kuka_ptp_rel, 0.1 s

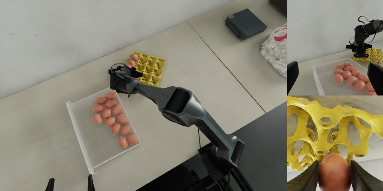R joints 31 141 -114 -46 57 -92, 537 -135 65, 55 -39 -74, 58 82 -1, 42. L joints 9 0 0 99 -32 -94, 167 205 247, 92 -39 -1, -39 -91 -11, 99. Camera 117 -13 755, 35 -17 -92, -46 -89 -1

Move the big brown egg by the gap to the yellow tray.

R: PTP_REL {A1 0.01, A2 -0.02, A3 0.09, A4 -0.04, A5 -0.09, A6 0.07}
R: GRIP(36.3)
